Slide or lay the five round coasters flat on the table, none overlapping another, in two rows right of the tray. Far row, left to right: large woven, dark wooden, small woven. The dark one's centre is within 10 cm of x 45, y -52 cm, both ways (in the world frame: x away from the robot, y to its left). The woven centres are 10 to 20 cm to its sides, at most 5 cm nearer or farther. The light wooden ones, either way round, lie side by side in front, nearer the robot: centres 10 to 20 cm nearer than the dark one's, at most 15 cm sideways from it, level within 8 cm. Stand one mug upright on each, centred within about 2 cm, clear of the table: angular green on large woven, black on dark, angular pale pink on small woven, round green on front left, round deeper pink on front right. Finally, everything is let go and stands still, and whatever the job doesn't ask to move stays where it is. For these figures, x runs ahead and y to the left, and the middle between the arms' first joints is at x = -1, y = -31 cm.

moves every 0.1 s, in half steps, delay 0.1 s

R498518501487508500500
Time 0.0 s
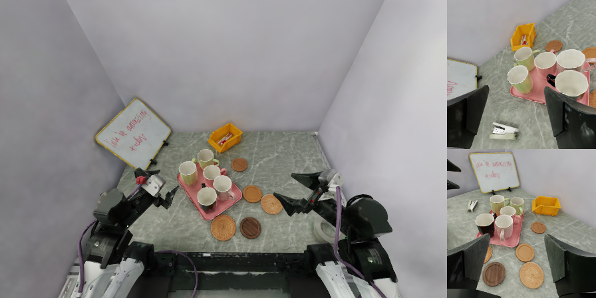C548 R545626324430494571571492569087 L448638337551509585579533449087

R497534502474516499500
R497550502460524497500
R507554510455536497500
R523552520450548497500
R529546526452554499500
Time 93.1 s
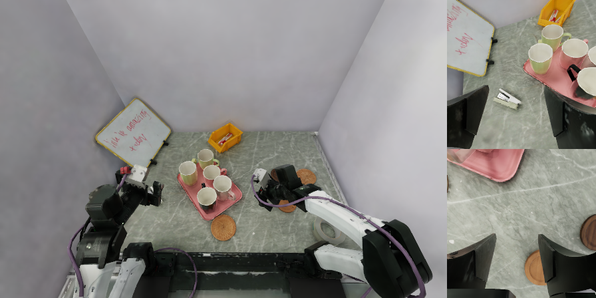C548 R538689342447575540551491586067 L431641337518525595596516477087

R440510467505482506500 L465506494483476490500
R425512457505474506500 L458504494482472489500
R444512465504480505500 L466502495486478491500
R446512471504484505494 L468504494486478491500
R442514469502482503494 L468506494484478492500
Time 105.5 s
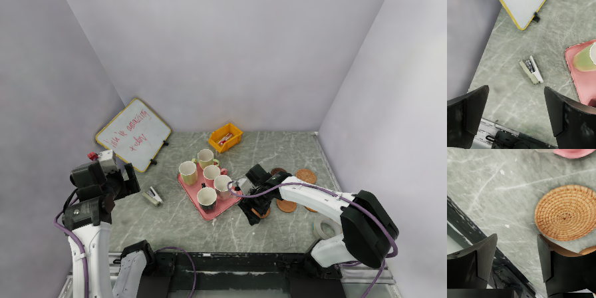C548 R529692322465593500561523576067 L405645335473558577594500533087

R527512480484560482500
R528512477484560482500
R529512476484560479500
R531512474484560479500
R529512476484560479500
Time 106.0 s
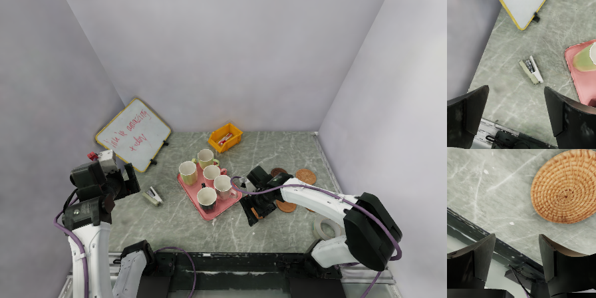C548 R530692320471596503582523553069 L405645335473558577594500533087

R530514477484560479506
R530514477484560479506
R530516480484560479506
R530516480484560479500
R531522484482554476500
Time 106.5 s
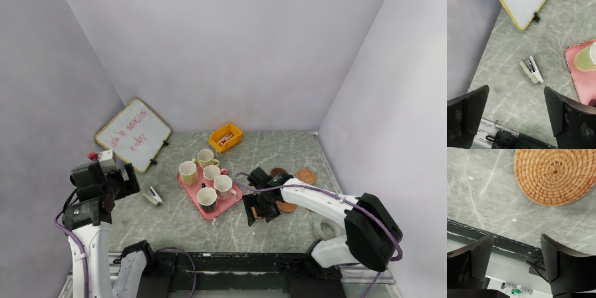C548 R532692317479598503596520521075 L405645335473558577594500533087

R533528488480548473500
R532542503478534467500
R529548516476522465500
R523542530480512467500
R518528531488508474500
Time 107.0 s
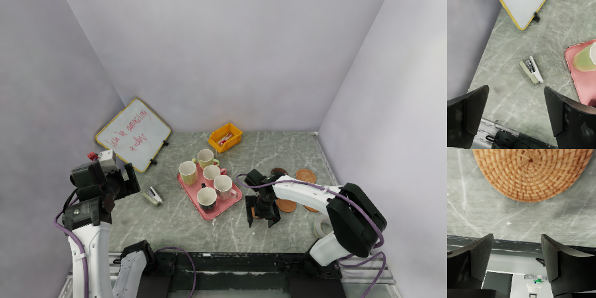C548 R534697316492599493600508500076 L405645335473558577594500533087

R519518528494504482500
R520514523498504487500
R520512523500502490500
R520514523500502490500
R515514524501500492500
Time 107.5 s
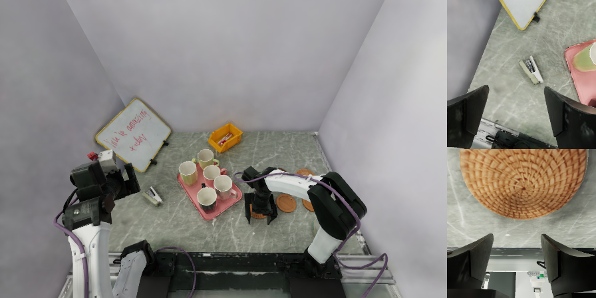C548 R535701320498599489600502497076 L405645335473558577594500533087

R515514526501498492500
R513514528502498493500
R512512526502498493500
R513510520504498495500
R512506516504498495500
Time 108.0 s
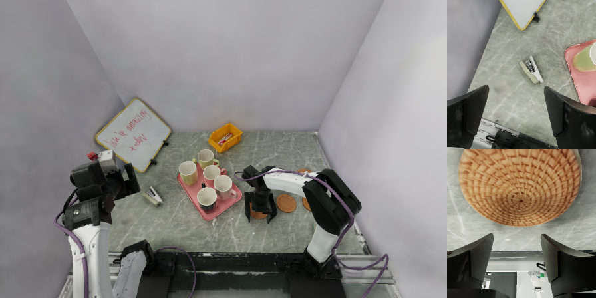C548 R535703323499599488600501496076 L405645335473558577594500533087

R512506513504498495500
R512504513502498493500
R514504512502498493500
R514504512502498493500
R514504512502498493500
R514504512502498493500
R514504512502498493500
R512504509502498493500
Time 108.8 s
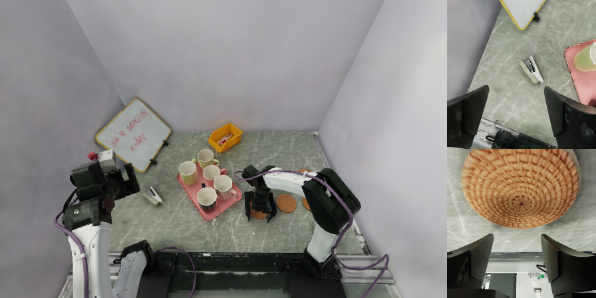C548 R535703324499599489600500496076 L405645335473558577594500533087

R509504506
R506502501
hold
hold
hold
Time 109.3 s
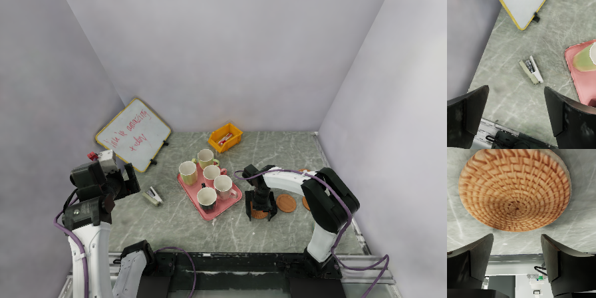C548 R536703325501599490600498497076 L405645335473558577594500533087

R502506509
R500512520
R503512543
R504510562
R504504582
R507502590
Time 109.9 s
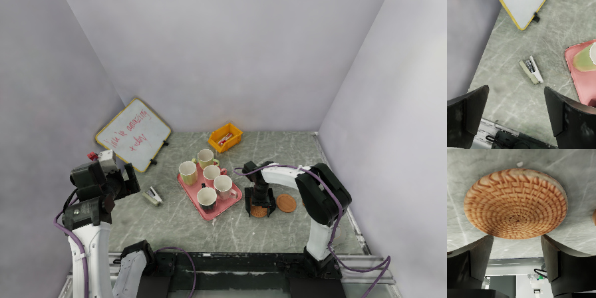C548 R536705332502599489600498496076 L405645335473558577594500533087

R507502562
R511500557
R512500559
R509500551
R512502559
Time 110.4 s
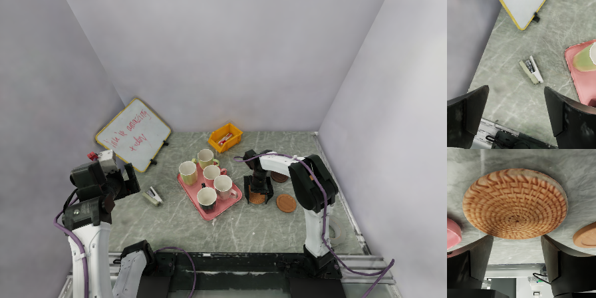C548 R536705347501600491600499496076 L405645335473558577594500533087

R513502558
R509500546
R511502554
R512502559
R509502548
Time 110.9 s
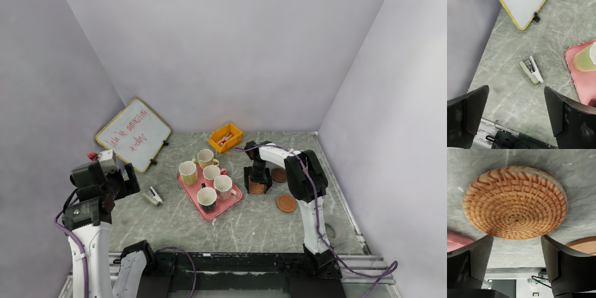C548 R537705360500600491600499496076 L405645335473558577594500533087

R511502547
R513502540494498499500
R510502530
R508502514
R508478487493500498500
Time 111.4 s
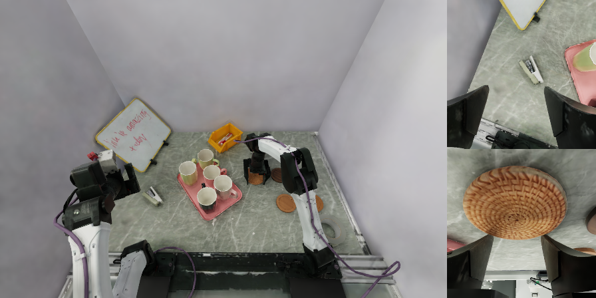C548 R538705372500600492600500497076 L405645335473558577594500533087

R504454475493500498500
R501430472
R500412473
R498420477
R496430485
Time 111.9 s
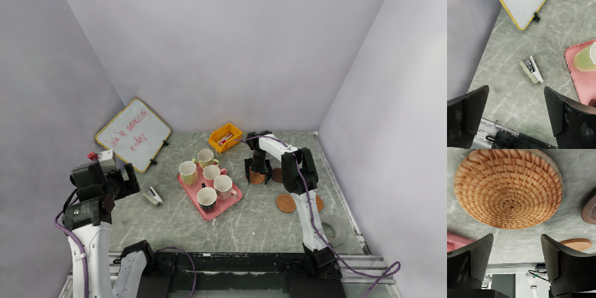C548 R539701369502599487600498497076 L405645335473558577594500533087

R498450487
R497464490
R497470492
R495470494
R496470495
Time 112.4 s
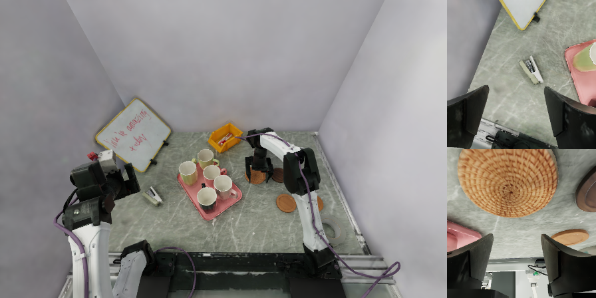C548 R540697368502599487600498497076 L405645335473558577594500533087

R496470495
R495470496
R494470495
R495470496
R495470496505500504500
R495470496505502504500
R495472496
R481450494511492504500
R464428492518484507500
R446398491527472512492
R428372487534462515492
R418358487539456518488
R419358486539454518493
R425366484535454516490
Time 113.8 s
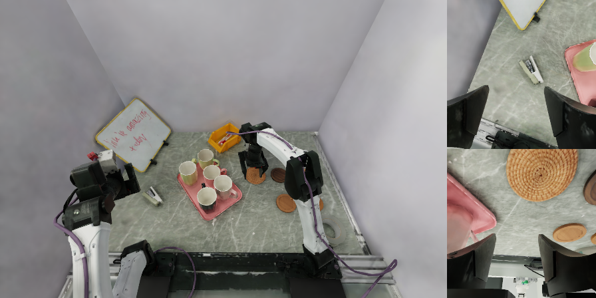C548 R530682368497600502599503514065 L405645335473558577594500533087

R430374483534456515494
R431378482532454513490
R433378478532454513494
R433374478534452515490
R435374477532452516494
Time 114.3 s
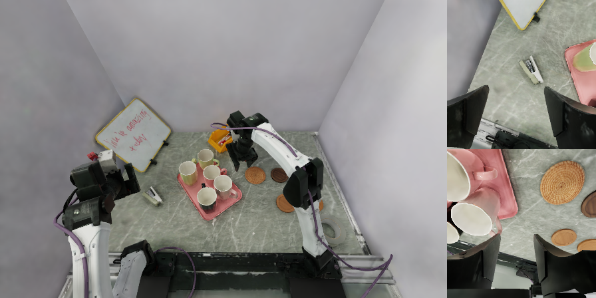C548 R516663367486597518591506541052 L405645335473558577594500533087

R438382474531450514490
R438394474530450513494
R444440475523454510492
R446484478516456505500
R460538483507468502500
